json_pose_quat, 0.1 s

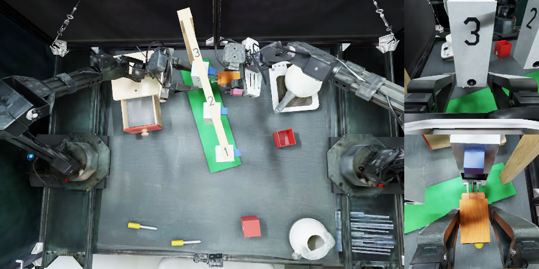R 247 -32 164, -1 67 -74, 100 0 -2, 36. L 255 61 138, -9 -97 -24, -100 10 0, 42. Camera 3 2 851, 11 5 -99, 1 -100 -5
{"right": {"position": [0.247, -0.032, 0.164], "rotation": [0.262, -0.663, -0.656, -0.248], "gripper": 0.036}, "left": {"position": [0.255, 0.061, 0.138], "rotation": [0.456, 0.527, -0.584, 0.416], "gripper": 0.042}}

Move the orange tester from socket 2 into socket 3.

{"right": {"gripper": 0.025}, "left": {"position": [0.254, 0.065, 0.138], "rotation": [0.433, 0.558, -0.554, 0.440], "gripper": 0.031}}
